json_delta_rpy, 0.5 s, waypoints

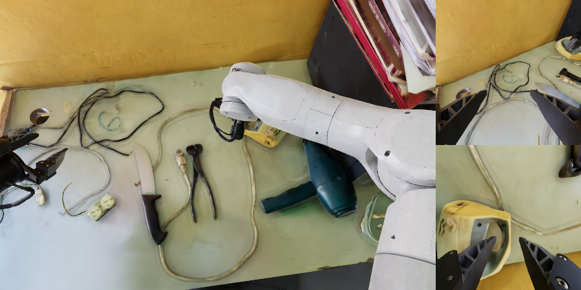R 533 -56 77, 34 -6 -94, 17 99 0, 45. L 360 409 150, 78 -30 -55, -37 -93 -3, 82. Camera 112 -20 799, 40 4 -91, 9 -100 0

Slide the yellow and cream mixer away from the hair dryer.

{"right": {"position": {"x": 13.2, "y": -2.6, "z": -35.8}, "rotation": {"roll": -0.1, "pitch": 0.0, "yaw": 0.1}}}
